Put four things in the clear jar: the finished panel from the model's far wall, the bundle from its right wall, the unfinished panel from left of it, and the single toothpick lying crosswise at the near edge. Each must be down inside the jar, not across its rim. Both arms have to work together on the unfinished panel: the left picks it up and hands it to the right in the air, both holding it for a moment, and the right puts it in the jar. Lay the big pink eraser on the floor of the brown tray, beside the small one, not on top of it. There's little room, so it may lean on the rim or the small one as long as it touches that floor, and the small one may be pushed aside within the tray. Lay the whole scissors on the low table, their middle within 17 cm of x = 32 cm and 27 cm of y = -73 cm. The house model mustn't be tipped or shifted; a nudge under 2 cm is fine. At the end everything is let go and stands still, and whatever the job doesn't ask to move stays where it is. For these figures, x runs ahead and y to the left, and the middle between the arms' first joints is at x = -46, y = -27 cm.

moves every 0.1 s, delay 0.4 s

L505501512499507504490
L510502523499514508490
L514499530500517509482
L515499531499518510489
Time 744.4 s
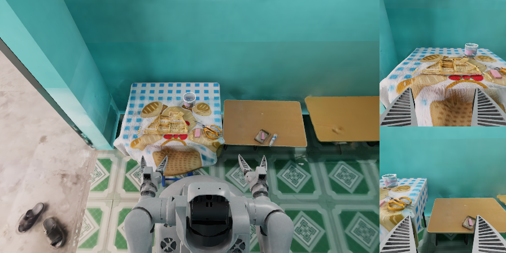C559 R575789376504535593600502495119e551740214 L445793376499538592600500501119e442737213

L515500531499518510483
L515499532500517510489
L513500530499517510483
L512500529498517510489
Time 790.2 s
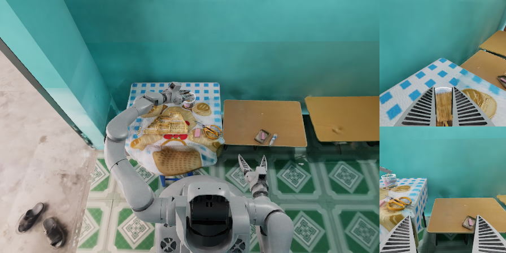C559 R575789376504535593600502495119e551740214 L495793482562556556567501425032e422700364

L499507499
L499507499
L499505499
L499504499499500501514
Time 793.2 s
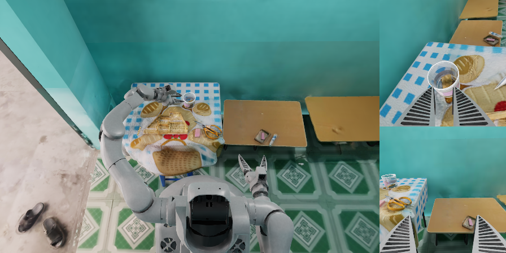C559 R575789376504535593600502495119e551740214 L478794472557571542533527409035e421692363

L482496491504514513500
L481496491504514513500
L481497490504515512500
L481497490504515512500
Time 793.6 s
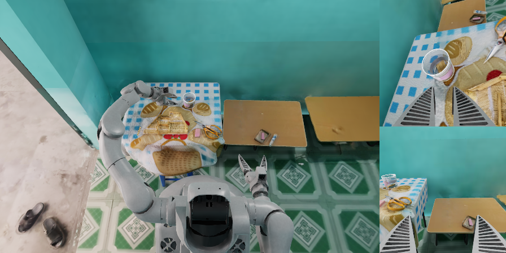C559 R575789376504535593600502495119e551740214 L470794469550579536509537407035e422689362

L481498491504515512500
L482497491504515511500
L481499490504515511500
L480499490503515511500
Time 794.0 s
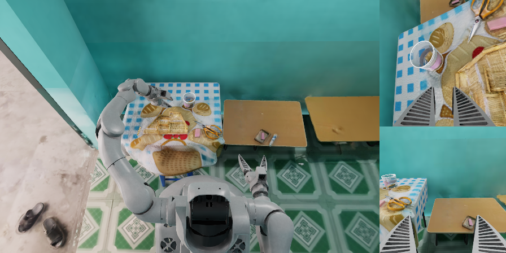C559 R575789376504535593600502495119e551740214 L462793465543585532485541410035e422686362

L481499491503515510495
L480500490503516510495
L480501490502516509500
L481501490502516509500
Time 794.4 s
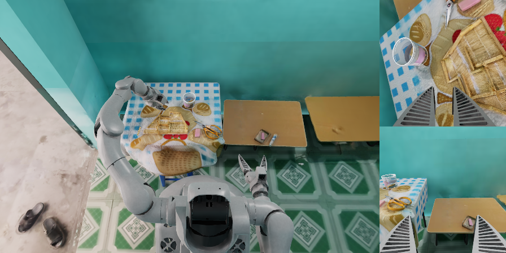C559 R575789376504535593600502495119e551740214 L452794460533590528457541420035e423684361

L480504489501517509500
L480502489501517508500
L481504490500517508495
L481505489500517508495
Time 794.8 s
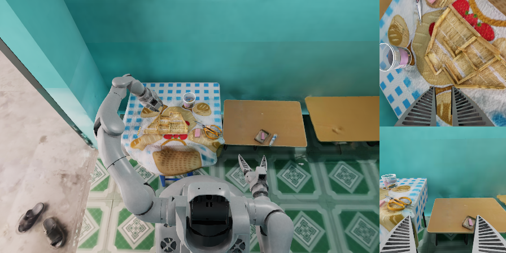C559 R575789376504535593600502495119e551740214 L444794456526593524434536434030e424683362

L482507488499518507492e518520512
L481506488499518506494
L479512485497518507500
L483509487497518506500e521502506
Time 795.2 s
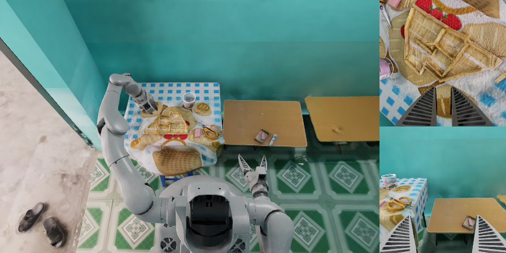C559 R575789376504535593600502495119e551740214 L435795452520596520416527453027e428686364

L486505489497519505500
L482503490497520506500
L483503490496520506500e523508505
L485503492497519506500e514502502
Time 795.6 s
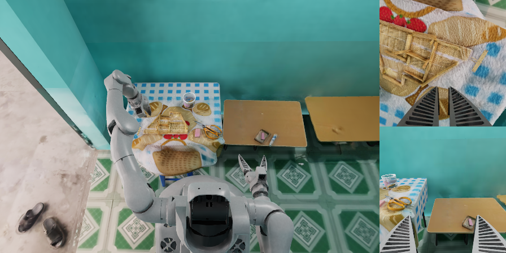C559 R575789376504535593600502495119e551740214 L426799448514598515405517475019e436692368

L490500495498518505500
L498498499500510502500
L497499500500506502500e492488497
L496500500500506501500
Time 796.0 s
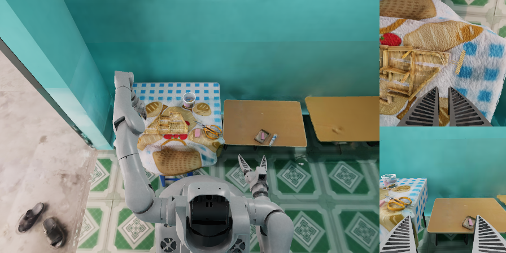C559 R575789376504535593600502495119e551740214 L418802443509599509401509496019e442694369

L492504495499504501500
L494503497500504501500
L495500500501505502500
L494499500501505502500
